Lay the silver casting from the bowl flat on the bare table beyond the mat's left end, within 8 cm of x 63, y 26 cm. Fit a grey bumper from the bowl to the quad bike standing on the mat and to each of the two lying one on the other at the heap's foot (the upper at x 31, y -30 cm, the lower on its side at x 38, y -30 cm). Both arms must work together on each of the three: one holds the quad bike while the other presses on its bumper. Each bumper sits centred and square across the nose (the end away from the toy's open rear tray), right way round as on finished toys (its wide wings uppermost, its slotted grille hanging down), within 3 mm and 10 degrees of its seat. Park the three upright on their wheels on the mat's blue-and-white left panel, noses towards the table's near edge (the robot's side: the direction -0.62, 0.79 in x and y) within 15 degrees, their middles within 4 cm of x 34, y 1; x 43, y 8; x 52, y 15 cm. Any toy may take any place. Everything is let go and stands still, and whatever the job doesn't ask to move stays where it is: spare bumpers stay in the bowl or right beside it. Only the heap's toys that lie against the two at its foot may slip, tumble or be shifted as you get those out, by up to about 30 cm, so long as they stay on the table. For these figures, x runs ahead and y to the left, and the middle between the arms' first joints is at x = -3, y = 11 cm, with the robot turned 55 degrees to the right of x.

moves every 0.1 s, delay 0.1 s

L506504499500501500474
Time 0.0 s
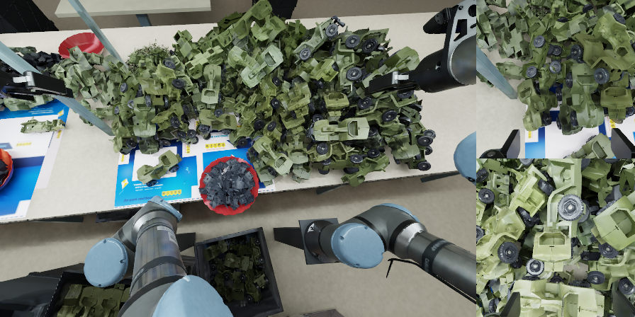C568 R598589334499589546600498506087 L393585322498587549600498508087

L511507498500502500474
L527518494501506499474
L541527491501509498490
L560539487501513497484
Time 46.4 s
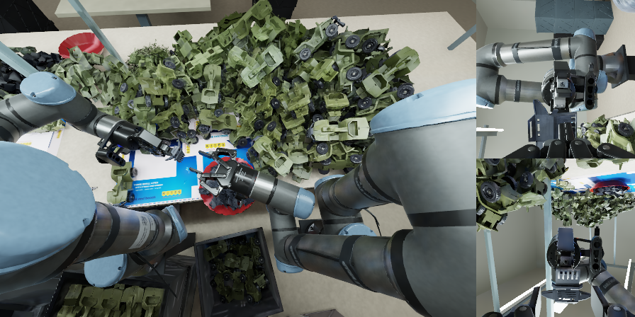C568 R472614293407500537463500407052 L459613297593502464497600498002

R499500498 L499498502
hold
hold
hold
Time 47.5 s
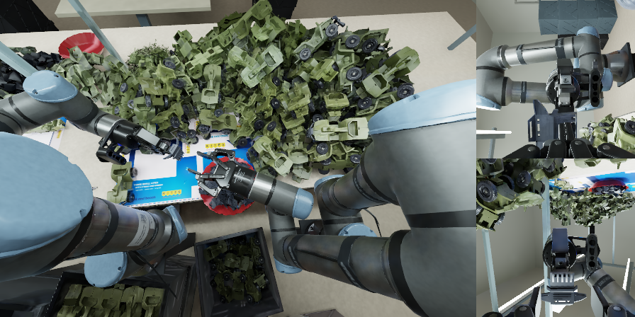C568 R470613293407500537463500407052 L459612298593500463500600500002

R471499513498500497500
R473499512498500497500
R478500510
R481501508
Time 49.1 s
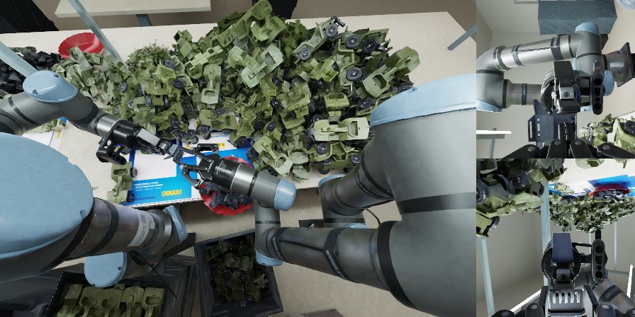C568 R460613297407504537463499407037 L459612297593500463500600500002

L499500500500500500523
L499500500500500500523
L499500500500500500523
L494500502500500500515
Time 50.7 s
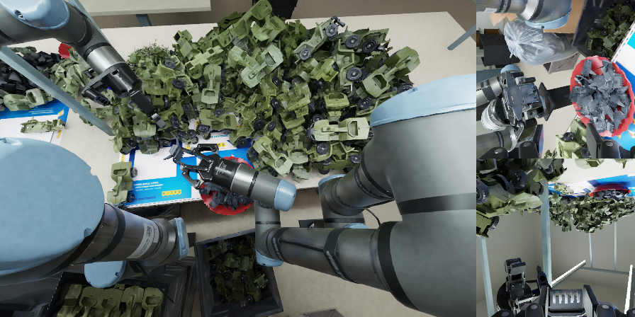C568 R460613297407504537463499407037 L448611319554561442465579550046

L556514573540538542500
L571522574538536540500
L583527574537534538500
L587538572535532536500
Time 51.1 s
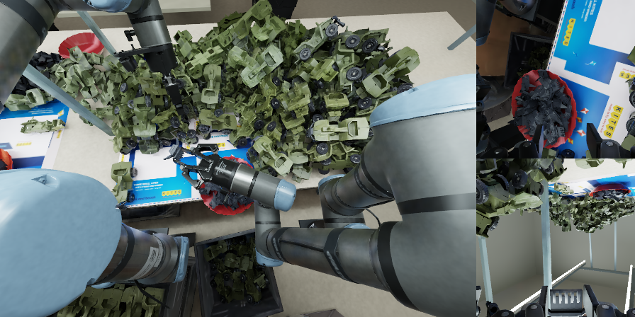C568 R460613297407504537463499407037 L459615336509589456464545582046

L589546569533531534500
L575565560529527530500
L560581551525524526500
L539587537519518519500
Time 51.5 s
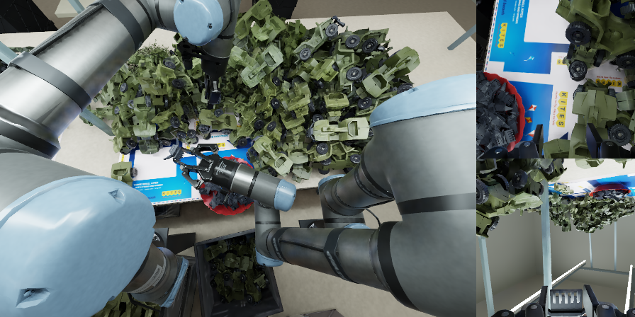C568 R460613297407504537463499407037 L479626353474595483479512597046

L521591524514513514500
L509575514509508509500
L502560508506505506500
L500540504503503504500
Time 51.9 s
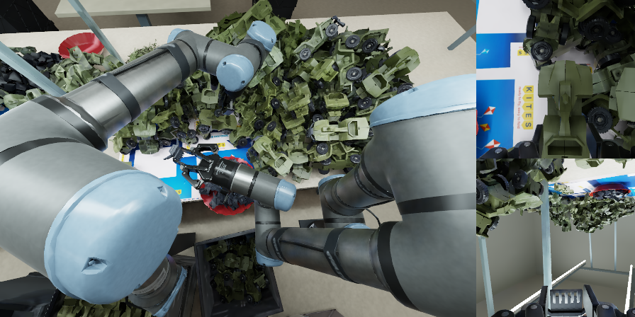C568 R460613297407504537463499407037 L485647360460592500491497600046

L499524502502502502500
L500513500
L500507500
L501503500
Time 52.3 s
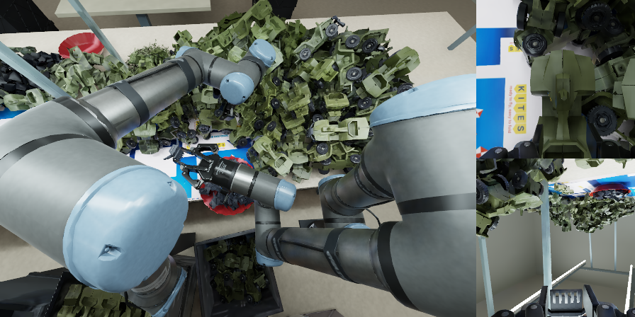C568 R460613297407504537463499407037 L485654361458591502493494600046

L501502500
hold
hold
hold
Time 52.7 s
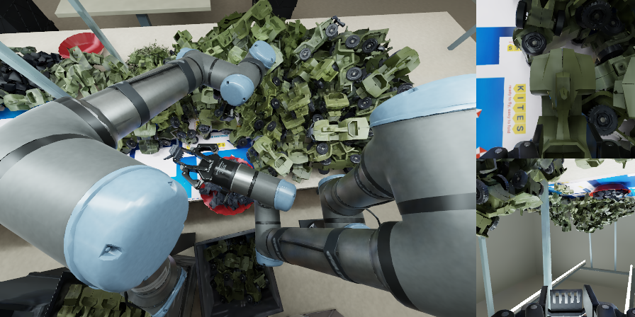C568 R460613297407504537463499407037 L485655361458591503493494600046

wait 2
L497505500500500498500
L494511501501500497500
L491518501501500496500
L488522502501500496500
L488523502501500496500
L488524501
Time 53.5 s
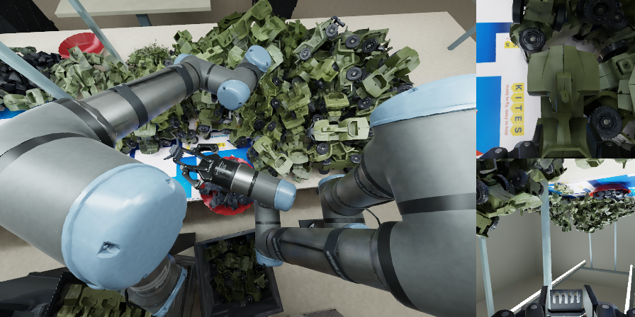C568 R460613297407504537463499407037 L484659361460592503494494600046

L489524501
L489523501
L490522501
L490522501
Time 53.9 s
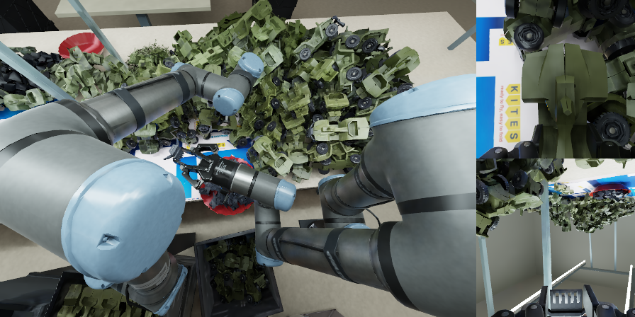C568 R460613297407504537463499407037 L481664361462592504494493600046

L493516501
L495511501
L497506501500500500460
L498504500500500500460
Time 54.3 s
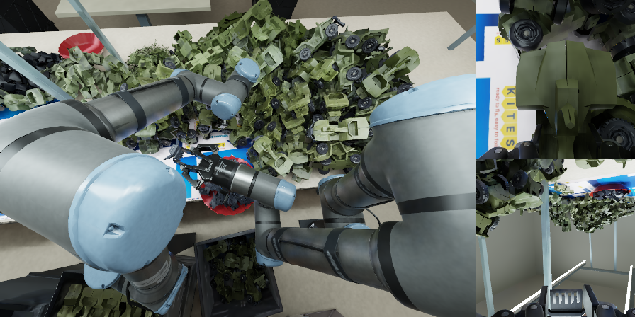C568 R460613297407504537463499407037 L479669361462592504494493600046

L499502500500500500460
hold
L499500500500500500463
L499500500500500500477
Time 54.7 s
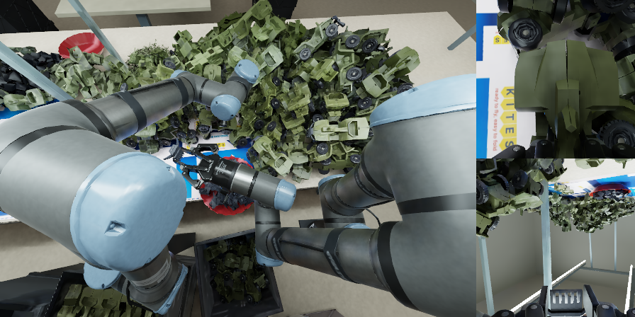C568 R460613297407504537463499407037 L479669361462592504494493600019

L500500500500500500483
L500499500500500500483
L500499500500500500483
L500493500
L500487500
L501471500
L502456501501499500490
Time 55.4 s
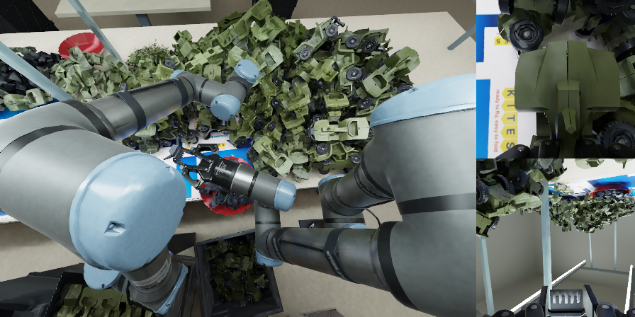C568 R460613297407504537463499407037 L479669361462592503494494600016

L506434495502495500490
L510417489502490499490
L514403482503485499490
L517394477504481499490
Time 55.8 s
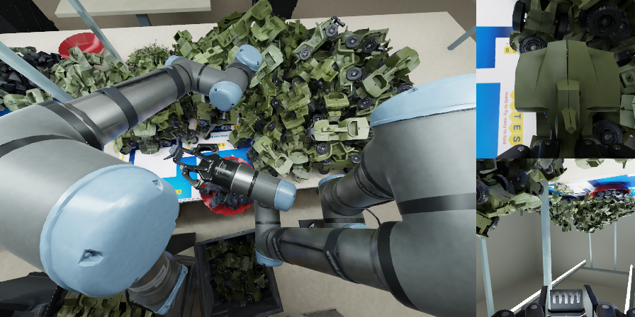C568 R460613297407504537463499407037 L480655360462592503490493599016

L511389471505475498490
L504387467506470498490
L485392463508461497490
L468397460509454497490
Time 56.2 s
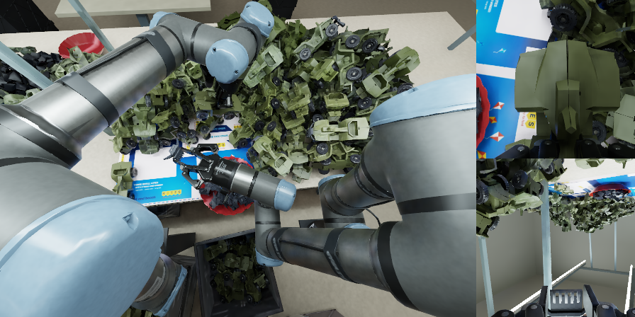C568 R460613297407504537463499407037 L482630354462593498471490595016

L445413457511444497490
L428427456512437496490
L413448455513431496490
L404465455514427495490
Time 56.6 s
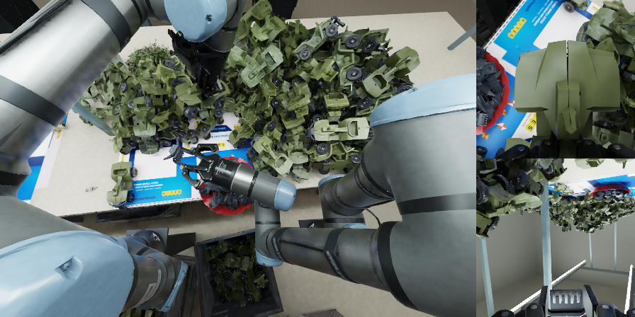C568 R460613297407504537463499407037 L471608344467594491433484572016

L399483455514424495490
L397494456514423495490
L403503456514421495490
L409509456514421495490
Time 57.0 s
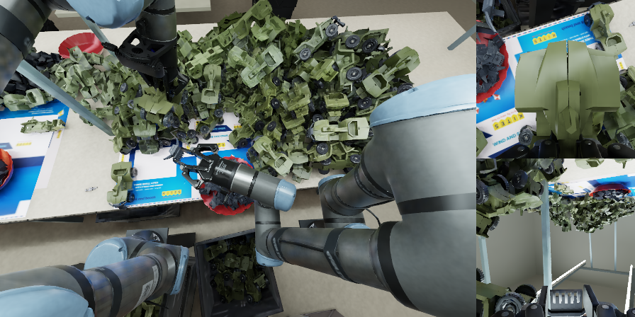C568 R460613297407504537463499407037 L447602334479597485403482517016

L427514455514420495490
L442517454514420495490
L464520454514423495490
L481523454514425495490
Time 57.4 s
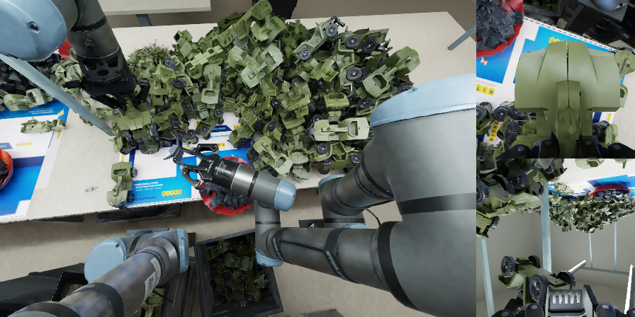C568 R460613297407504537463499407037 L427605323493599487414487451016

L502520458512438496490
L518516462509450497490
L526510470506467498490
L528505477504480499490
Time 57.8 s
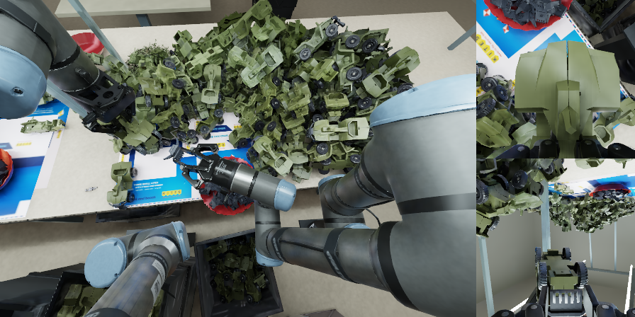C568 R460613297407504537463499407037 L426610312501600496452497413016

L522502485502490499490
L515501491501495499490
L509500496
L505500498
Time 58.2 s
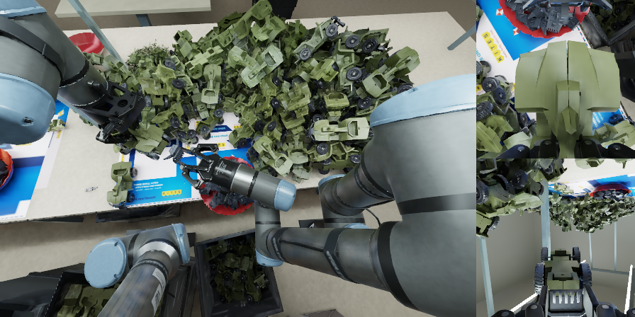C568 R460613297407504537463499407037 L431611308502600498463499407016

L503500499
hold
hold
hold
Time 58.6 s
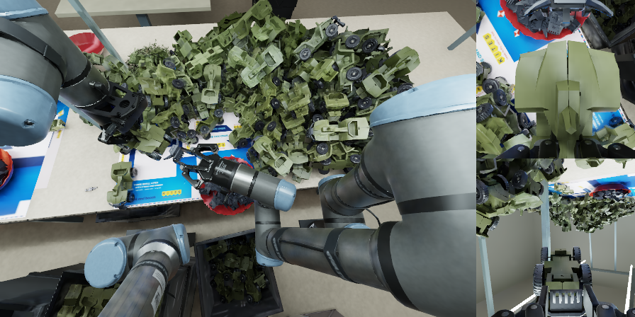C568 R460613297407504537463499407037 L432611308503600498464499407016

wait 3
R497498503499500498490
R494495505497500496490
R491495506497500495490
R490494506497500495490
R490496505498500497490
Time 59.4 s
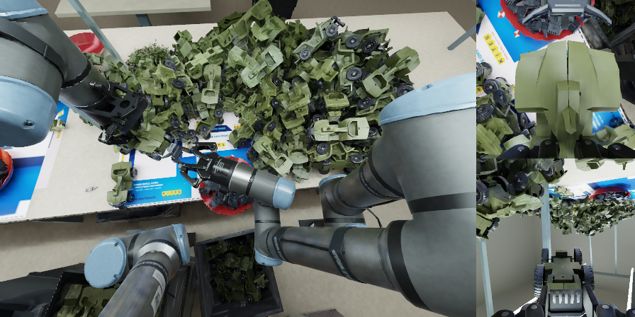C568 R458613298407507537463499407037 L432611308503600498464499407016

R491497504
R492498504
R492499504
R492500503
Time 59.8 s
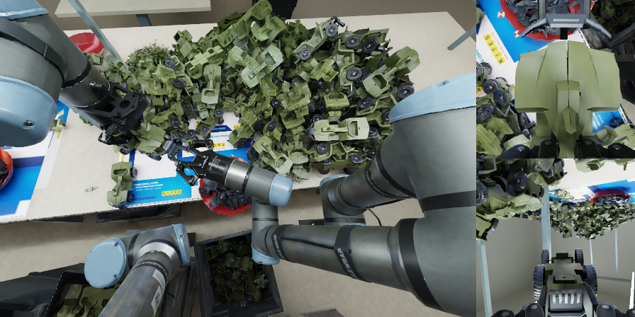C568 R456612299408509537463498407037 L432611308503600498463499407016

R492501503
R492501503
R492501503
R494501503
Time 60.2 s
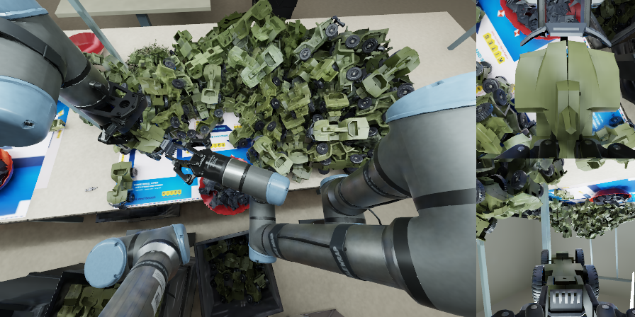C568 R454612300408509537463498407037 L432611308502600498464499407016

R496501502
R497501501
R498501501
hold
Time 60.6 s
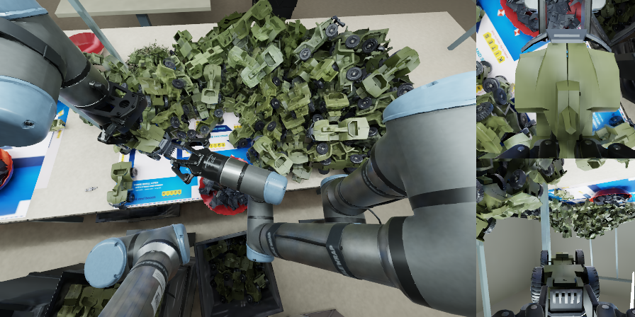C568 R453612300407509537463498407037 L432611308502600498464499407016

hold
L502500499
L502500499
R501500500 L502500499
R502500499 L502500499
R504500499 L502500499
R505500498 L502500499
R505500499
R504500499
R503500499
hold
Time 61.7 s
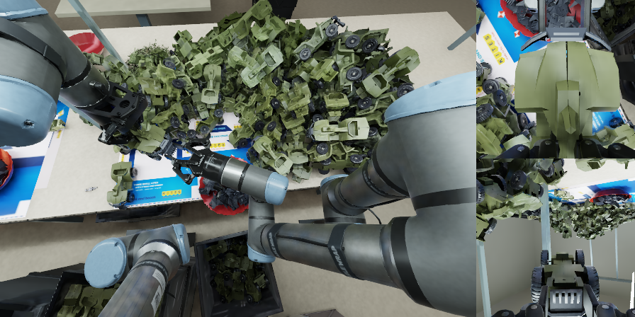C568 R454612300407510537463498407037 L432611308503600498464499407017

hold
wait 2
R500500500500500500515
R500500500500500500515
R500500500500500500515
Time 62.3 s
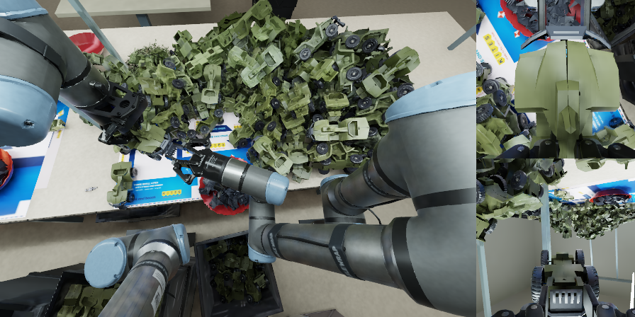C568 R454612300408510537463498407037 L432611308503600498464499407017

R500500500500500500515
R505499498500500500514
R511499495
R529494496500502500500 L493500502
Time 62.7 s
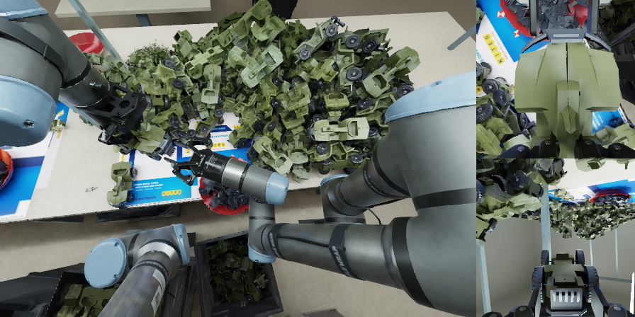C568 R455612300408510537463498407052 L432611308503600498464499407017

R545490497500503500500 L487500505500501501490
R560481516501509501500 L476510496501515501490
R570473536502514502500 L467520487501528501490
R576467553503518503500 L459535471502547501490
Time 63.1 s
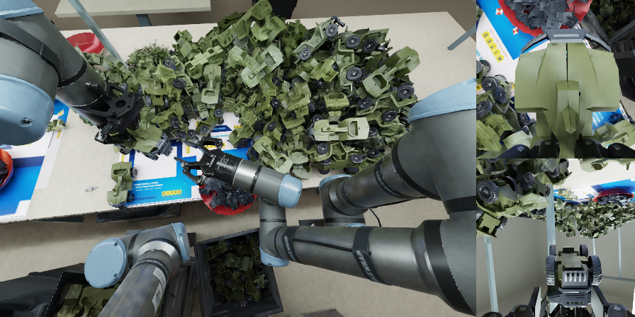C568 R464610300409509540460498408052 L429612308502600498460499408017

R580463566504521504500 L455546458502562501490
R581461572504522504500 L454565454502570501490
R582459575504523504500 L456580454503574501490
R576462570504522503500 L463598465502567501490
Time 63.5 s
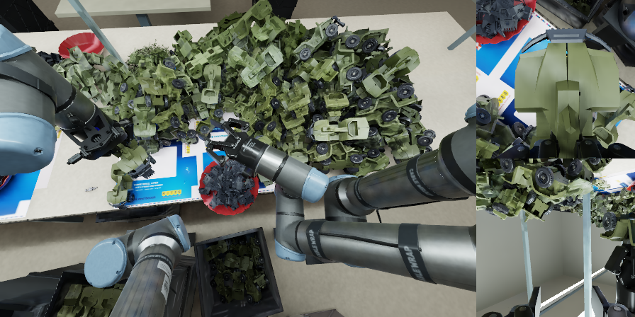C568 R482601315416505554446499416052 L419621300501600499426500433017

R570465564504520503500 L470613476502559501490
R555472550503516502500 L478618486502546501490
R542478538502512502500 L486615493501533501490
R527486525501508501500 L493606498501520500490
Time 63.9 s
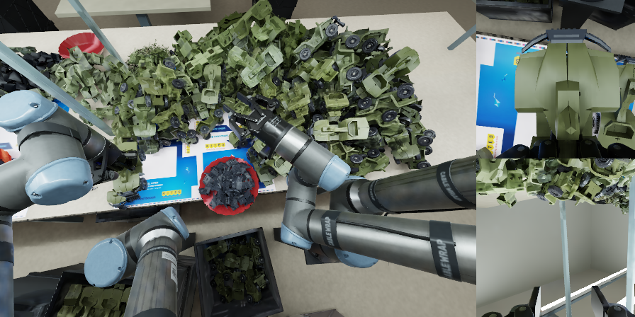C568 R499593331426501568432500426052 L412645294500600501403500475017

R516492515501505501500 L497598501500511500490
R508496508 L499583502500505500490
R504498504 L501569502
R502498502 L501551501
